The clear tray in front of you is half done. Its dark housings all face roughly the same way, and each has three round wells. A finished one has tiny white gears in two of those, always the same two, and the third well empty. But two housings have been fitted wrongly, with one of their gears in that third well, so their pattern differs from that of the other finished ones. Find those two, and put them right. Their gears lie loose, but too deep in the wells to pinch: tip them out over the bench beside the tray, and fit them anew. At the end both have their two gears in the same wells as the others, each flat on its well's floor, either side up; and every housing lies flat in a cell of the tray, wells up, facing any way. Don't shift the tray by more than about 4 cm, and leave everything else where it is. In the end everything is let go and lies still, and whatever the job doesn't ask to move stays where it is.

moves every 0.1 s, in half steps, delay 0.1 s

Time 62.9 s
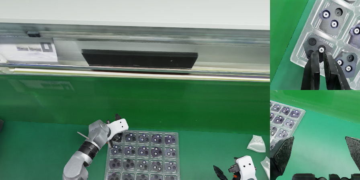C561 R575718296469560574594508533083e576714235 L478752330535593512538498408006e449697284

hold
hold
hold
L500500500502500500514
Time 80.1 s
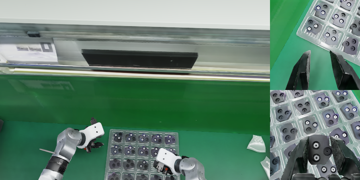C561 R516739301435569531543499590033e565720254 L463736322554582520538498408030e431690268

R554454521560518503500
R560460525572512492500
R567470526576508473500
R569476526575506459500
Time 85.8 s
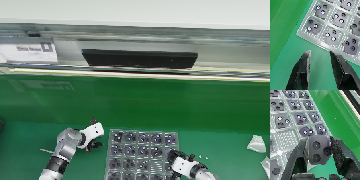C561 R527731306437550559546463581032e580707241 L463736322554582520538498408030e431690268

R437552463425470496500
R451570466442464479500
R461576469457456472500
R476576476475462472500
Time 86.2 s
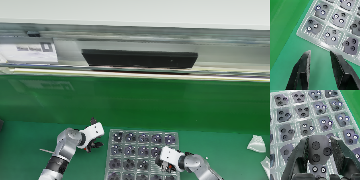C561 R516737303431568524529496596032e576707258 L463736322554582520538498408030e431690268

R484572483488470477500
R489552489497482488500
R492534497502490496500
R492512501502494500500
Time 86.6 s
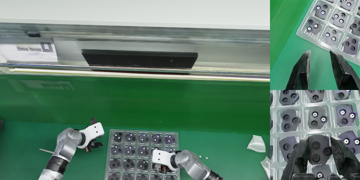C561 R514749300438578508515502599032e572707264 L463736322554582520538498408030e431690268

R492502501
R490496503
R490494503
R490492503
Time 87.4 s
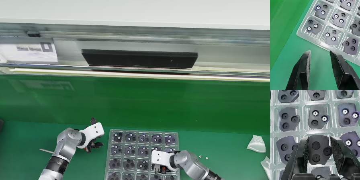C561 R513750300438578507513502599032e571708265 L463736322554582520538498408030e431690268

hold
hold
hold
hold
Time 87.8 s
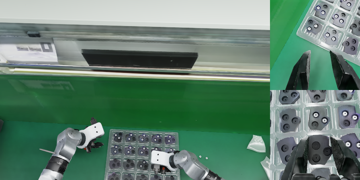C561 R513749300438578507512501599032e571708265 L463736322554582520538498408030e431690268

R502504502
R502508502
R502512502
R500514502
R500514500
R502512500
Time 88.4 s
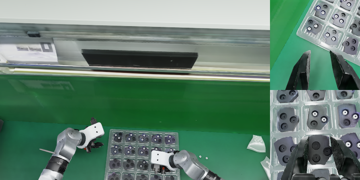C561 R513751300438578507512501599032e571708265 L463736322554582520538498408030e431690268

R502510498
R502508498
R502506498498502500514
R502504498
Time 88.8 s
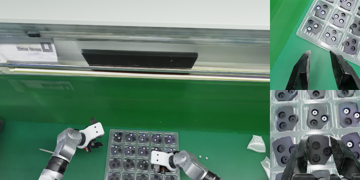C561 R513752300438578507512501599034e571708265 L463736322554582520538498408030e431690268

hold
R500502498500500502492
R500502500500500500491
R500500500500500500494
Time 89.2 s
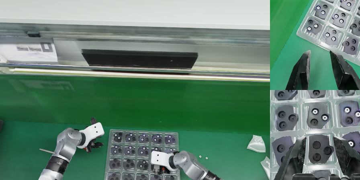C561 R513752300438578507513501599040e571709264 L463736322554582520538498408030e431690268

hold
hold
hold
R500490502
R500480502
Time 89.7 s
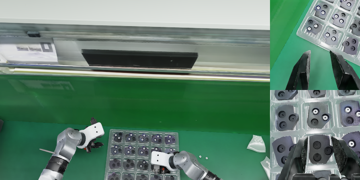C561 R513752300438578507513501599037e571709264 L463736322554582520538498408030e431690268

R500474500
R500470498
R512468501498502498489
R526464504498502496489
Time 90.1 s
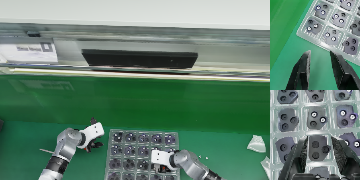C561 R514748301439578508513500599034e572707265 L463736322554582520538498408030e431690268

R563476511497506488494
R592486516496506482500
R618494522496508476500
R629496527496508476500
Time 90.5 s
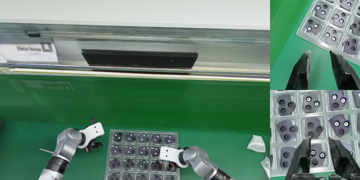C561 R526745302446584508516501599026e576701264 L463736322554582520538498408030e431690268

R637506530496510474500
R639514528496508474500
R633524527496506480500
R629530525499504486500
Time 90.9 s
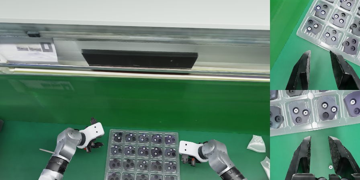C561 R548746307458591508521502598026e580695261 L463736322554582520538498408030e431690268

R598528518499504492500
R569526510
R537514505
R520506502
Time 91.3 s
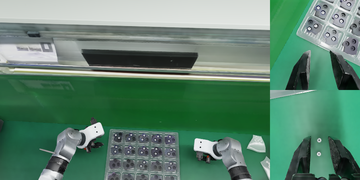C561 R563751310462592508523501597026e579696262 L463736322554582520538498408030e431690268

R510500499
R506500499
R504500500
R506500499
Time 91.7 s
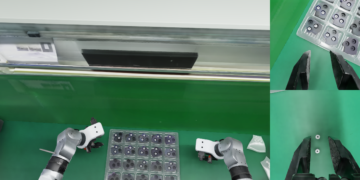C561 R564751310463592508523501597026e579696262 L463736322554582520538498408030e431690268

R504500500
hold
hold
hold
R502506500502500500489
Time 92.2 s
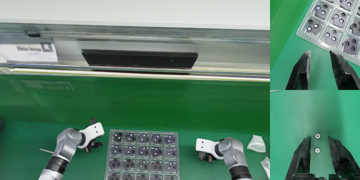C561 R565751310463592508523501597026e579696262 L463736322554582520538498408030e431690268

R500514498502500500489
R500520496500500500494
R500522496
R498518498
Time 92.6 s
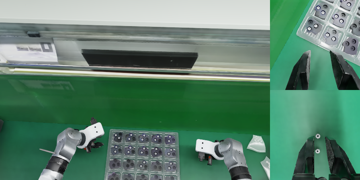C561 R565753310463593508523500597016e579697262 L463736322554582520538498408030e431690268

R500514496
R500510496
R500506496
R498506498
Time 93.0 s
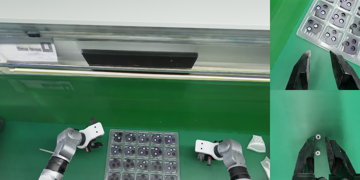C561 R565754310463593508523501597016e578698262 L463736322554582520538498408030e431690268

R498506498
R500506496
R498506496
R498504498
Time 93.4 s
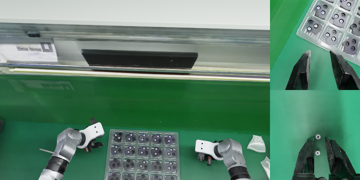C561 R565754310463592508523501597016e578698262 L463736322554582520538498408030e431690268

R498504498
R500504498
R500504498
R500504498
R498504498
R498504498
R500504498500500500490
R500504498500500500490
R500504498500500500495
R500504498
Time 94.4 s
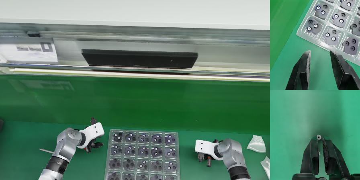C561 R565754310463592508522500597006e578698262 L463736322554582520538498408030e431690268

R500504498
R500504498
R500498498
R500490498
R496482496
R490474495
R478468496
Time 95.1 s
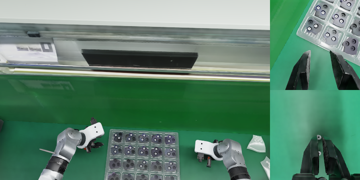C561 R564754309464593508523501597006e579697262 L463736322554582520538498408030e431690268

R463464495
R445468493
R435474490
R427482486
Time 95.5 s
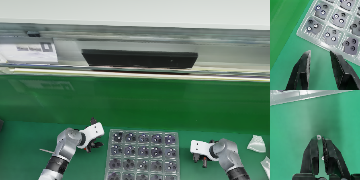C561 R558750308464593507522501598006e580695261 L463736322554582520538498408030e431690268

R429486486
R427490486
R425492486
R425492486
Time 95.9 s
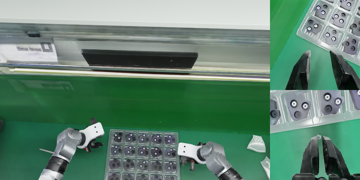C561 R545749305463593507523501597006e579697262 L463736322554582520538498408030e431690268

R426492484
R426492484
R428494484
R430494484
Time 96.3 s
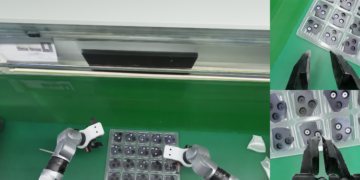C561 R532748302463593508522501597006e575700266 L463736322554582520538498408030e431690268

R434494484
R443500487
R453506488
R469508493
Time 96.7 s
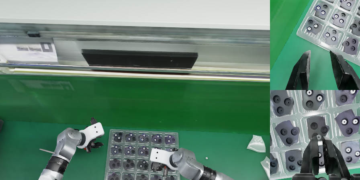C561 R520749299463593507523501597006e568704271 L463736322554582520538498408030e431690268

R480508496
R490508501
R494508503
R498504504
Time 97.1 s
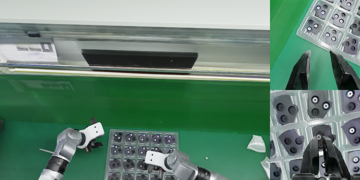C561 R517751298464593507523502597006e565707272 L463736322554582520538498408030e431690268

R496500502
R496496502
R496496502
R496496502
R496496502
R498496502
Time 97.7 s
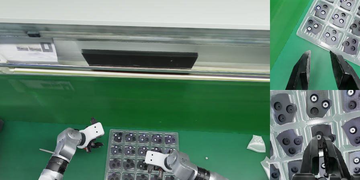C561 R517752298464593507523502597006e565707272 L463736322554582520538498408030e431690268

R498496502
hold
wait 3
R500500500500500500506
R500500500500500498506
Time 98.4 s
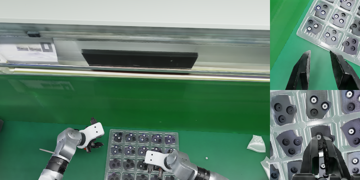C561 R517751299463593508523501597007e565707272 L463736322554582520538498408030e431690268

hold
hold
hold
hold
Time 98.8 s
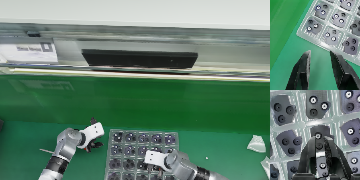C561 R517751299464593508523501597011e565706272 L463736322554582520538498408030e431690268

R500490498
R500476500
R514464503500500502514
R531456505500502502514
R569470508498500502509
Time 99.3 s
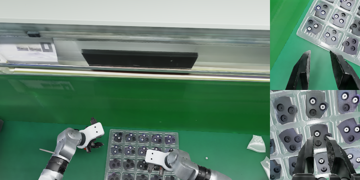C561 R519747299465593508523500597020e566704272 L463736322554582520538498408030e431690268

R594482514
R622494520
R628496523
R637500530
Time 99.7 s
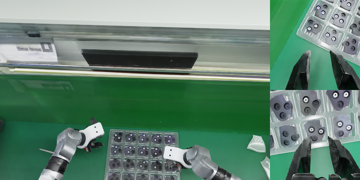C561 R537745301465593506524502597025e577697265 L463736322554582520538498408030e431690268

R643506534504498504500
R637514530
R635522526
R604522519
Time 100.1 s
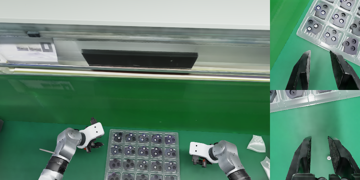C561 R560748306463593507522502597025e581694259 L463736322554582520538498408030e431690268

R575520512
R543508506
R522502502
R510498499
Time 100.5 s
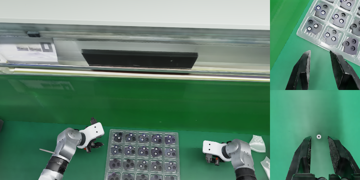C561 R571751308463593507522501598025e579696261 L463736322554582520538498408030e431690268

R504498500
R504498500
R506498499
R504498500
R504498500
hold
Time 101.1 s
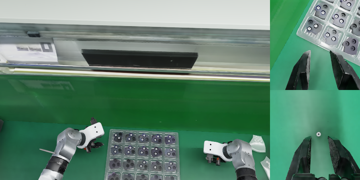C561 R572751308463593507522501598025e579696261 L463736322554582520538498408030e431690268

hold
hold
hold
R496508500500500500490
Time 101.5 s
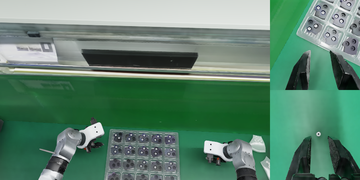C561 R572751308463593508522501597025e579696261 L463736322554582520538498408030e431690268

R490518503502500500490
R492522501500500500494
R494522501
R500516500
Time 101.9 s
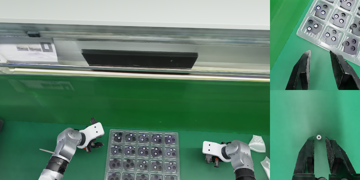C561 R571753308462592508523501597016e579697261 L463736322554582520538498408030e431690268

R500512500
R500506500
R498506500
R498506500
